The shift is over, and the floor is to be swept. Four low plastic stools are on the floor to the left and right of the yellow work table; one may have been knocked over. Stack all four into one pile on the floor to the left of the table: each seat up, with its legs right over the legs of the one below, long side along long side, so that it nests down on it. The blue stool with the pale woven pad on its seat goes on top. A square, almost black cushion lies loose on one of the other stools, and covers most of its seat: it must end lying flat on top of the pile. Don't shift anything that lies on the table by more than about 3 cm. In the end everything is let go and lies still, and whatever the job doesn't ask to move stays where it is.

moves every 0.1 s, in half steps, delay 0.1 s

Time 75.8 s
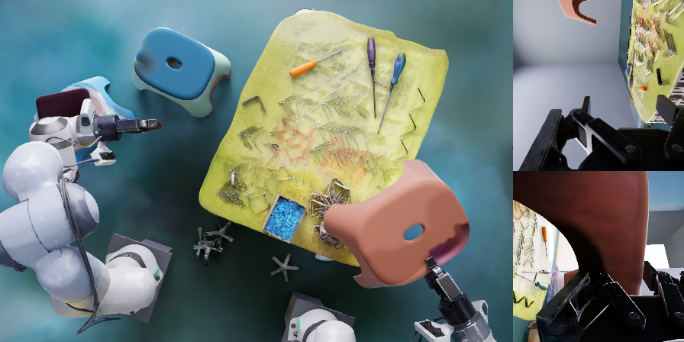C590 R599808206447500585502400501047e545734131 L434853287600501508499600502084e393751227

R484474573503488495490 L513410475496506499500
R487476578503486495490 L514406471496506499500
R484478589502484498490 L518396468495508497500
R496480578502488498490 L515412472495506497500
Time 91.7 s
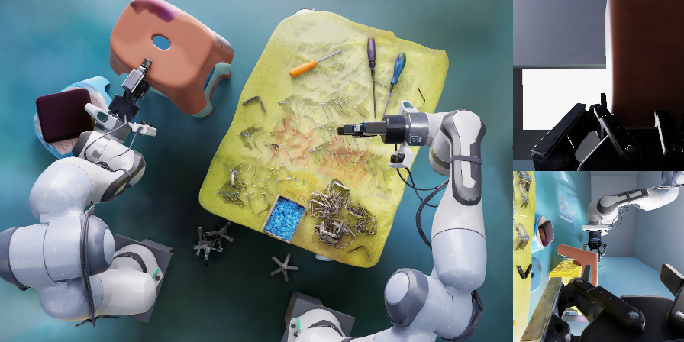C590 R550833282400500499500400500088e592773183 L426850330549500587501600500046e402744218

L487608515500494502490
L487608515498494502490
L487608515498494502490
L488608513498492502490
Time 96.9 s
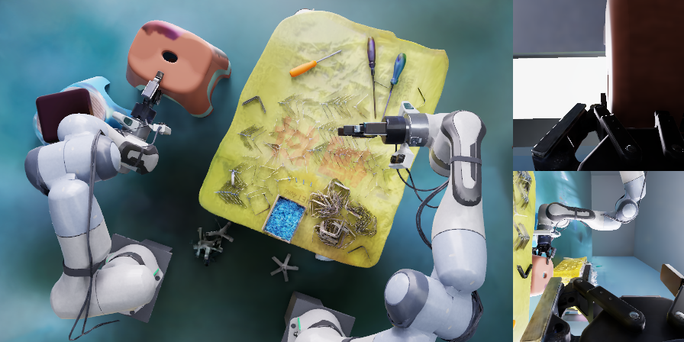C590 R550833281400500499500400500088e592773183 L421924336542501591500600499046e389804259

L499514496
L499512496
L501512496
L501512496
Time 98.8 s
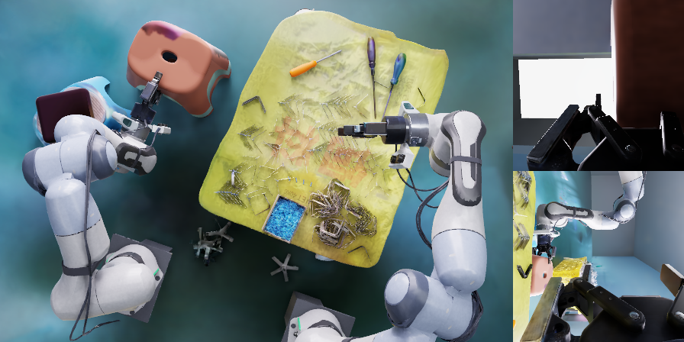C590 R550833281400500499500400500088e592773183 L421923336543496590502600504058e387807259

L500526490491500504500
L500526490491500504500
L500526490491500504500
L500526490491500504500
L500526490491500504500
L500520490491500504510
L500516490491500504510
L496516482491500504510
L490524471489500504500
L480526453489500504500
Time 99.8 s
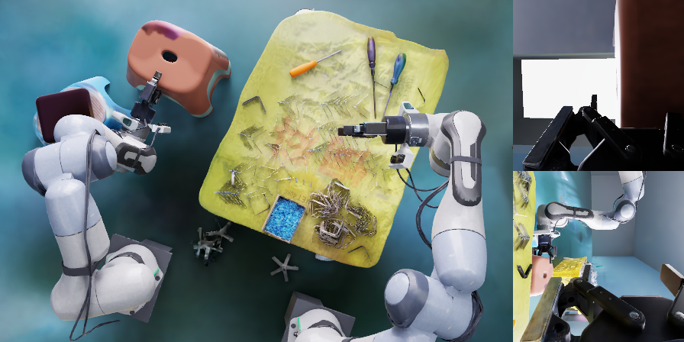C590 R550833281400500499500400500088e592773183 L421921337543495590502600505068e386807259

L472526434489500504500
L461526410489498504500
L457512401493498504500
L454492397
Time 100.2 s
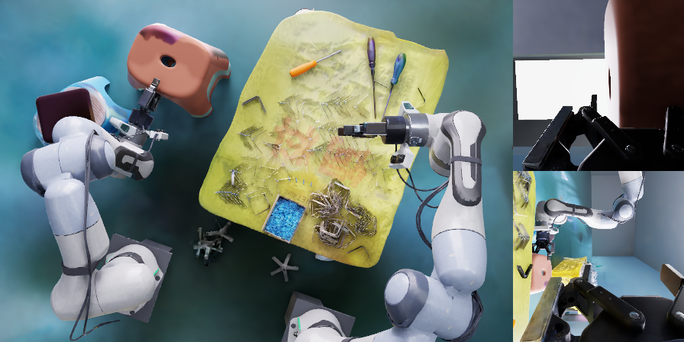C590 R550833281400500499500400500088e592773183 L417926328543498590500600502068e384808258

L454486397
L464484415
L456478423487498505500
L449472429477498509500
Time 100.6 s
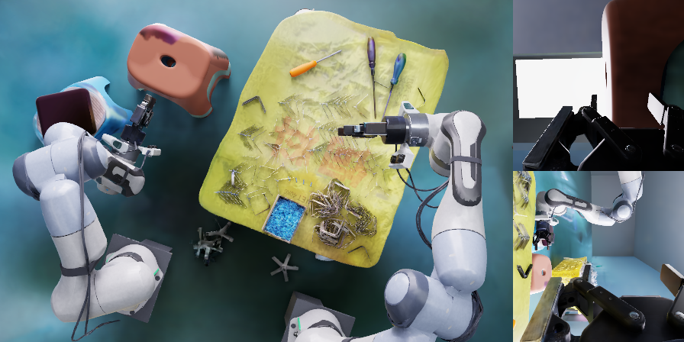C590 R550833281400500499500400500088e592773183 L411927317543499590500600501068e380807257

L440462427472498512500
L452456443475498509500e493392475
L447454439473498510505e492392471
L442460436473496508505
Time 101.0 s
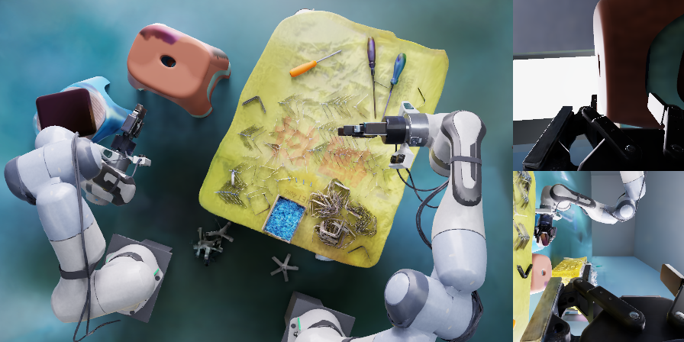C590 R550833281400500499500400500088e592773183 L403926309542508590495600493068e378801256

L432466426471494508505
L447468439476494505500
L444472438478494502500
L442478436480494502500
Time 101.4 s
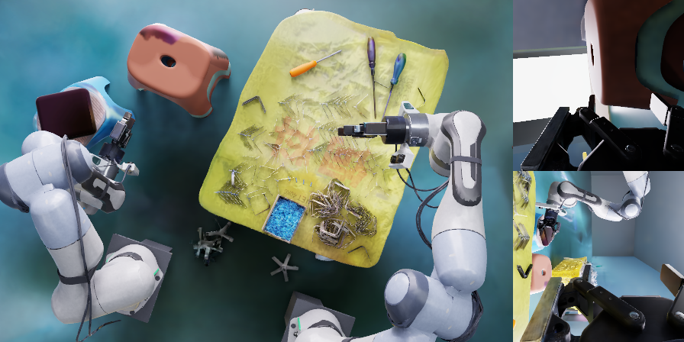C590 R550833281400500499500400500088e592773183 L394925301539520590489598483073e376793252

L431484430480492500500
L444482444484492499500
L440486445487492498500
L438490445489492498500
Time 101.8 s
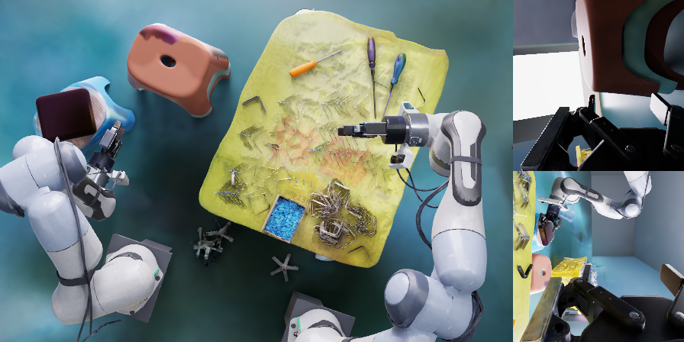C590 R550833281400500499500400500088e592773183 L385926293537525589488597478073e373791251

L428496439491490498500
L443494450493490495500
L443504450497490495500
L441512449498490492500
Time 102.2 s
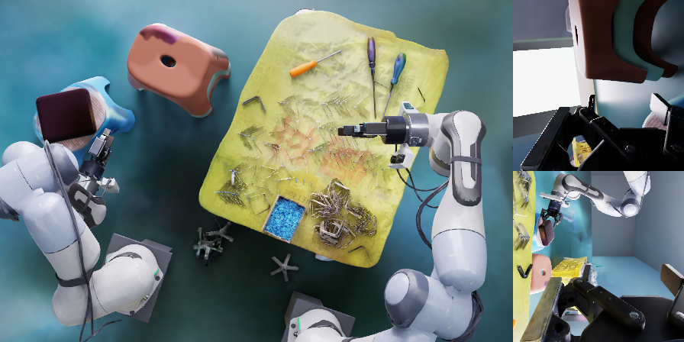C590 R550833281400500499500400500088e592773183 L375927286534528590487596475073e368793249

L432520445501490494500
L444518456501492494500
L440522457503490493500
L438526456503488495500
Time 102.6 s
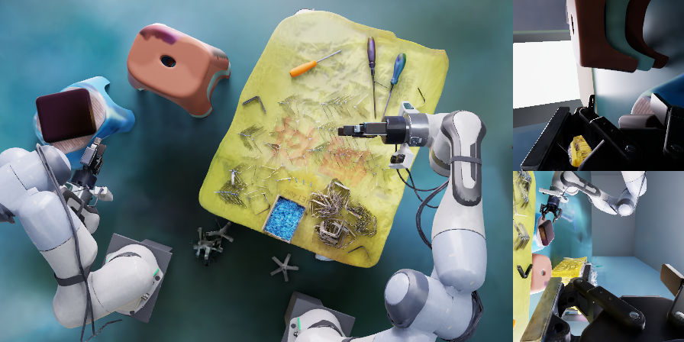C590 R550833281400500499500400500088e592773183 L368930280531526591490597476073e362798247

L430528449503486495500
L445520458501490496500
L443520452499488496500
L441520449500484498500e459528472
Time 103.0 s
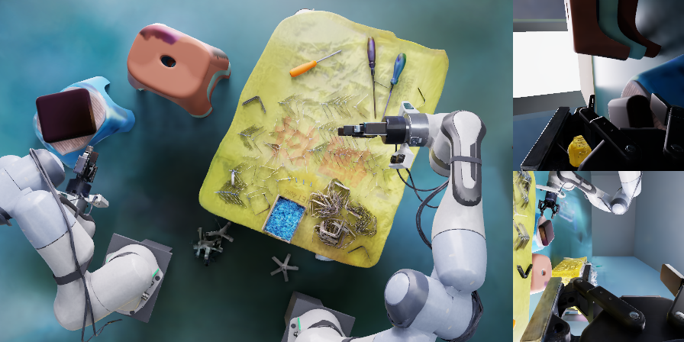C590 R550833281400500499500400500088e592773183 L359936273525524594493597477073e355806244

L435522442498482498500e454530466
L446514454500484498500
L444514448498482498500
L443516442496478501500
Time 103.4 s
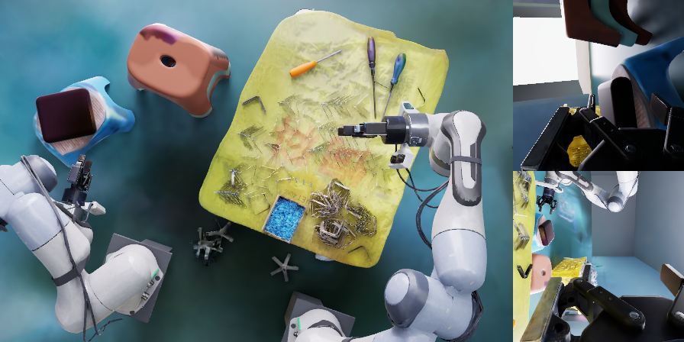C590 R550833281400500499500400500088e592773183 L351940265517524595496597476073e349811240

L442518438494476501500
L448514447496478501500
L452512453495478503500
L453510459495478503500
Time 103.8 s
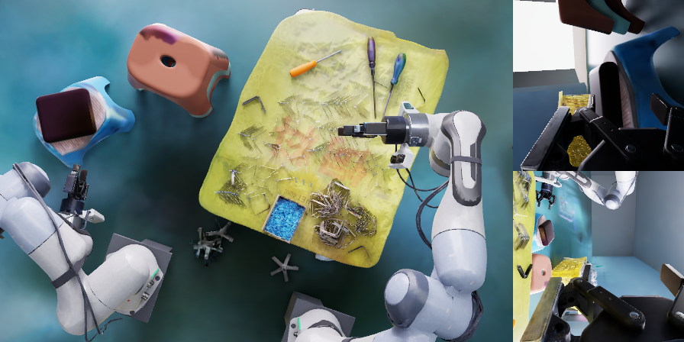C590 R550833281400500499500400500088e592773183 L345944257510526596499597474073e344815235

L456510464493478504500
L461506467493480504500
L463502471493482504500
L466500474495484503500
